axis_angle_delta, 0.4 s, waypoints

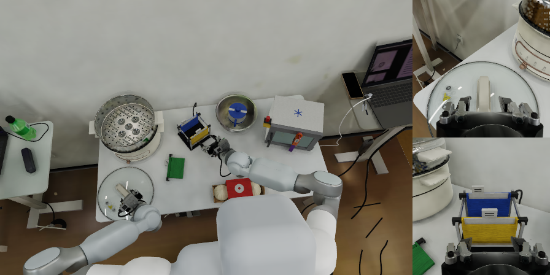R 625 20 114, 72 41 -57, 50 -87 1, 65. L 383 418 120, 52 48 -71, 67 -74 0, 50. Camera 14 57 1409, 43 -3 -90, -11 -99 -2

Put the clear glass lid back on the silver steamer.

right position: 0.0 0.0 -0.1; rotation: -0.68 0.64 -0.36 0.1; gripper: 6.5
left position: 5.0 4.1 -6.4; rotation: 0.10 -0.90 0.42 0.1; gripper: 5.2
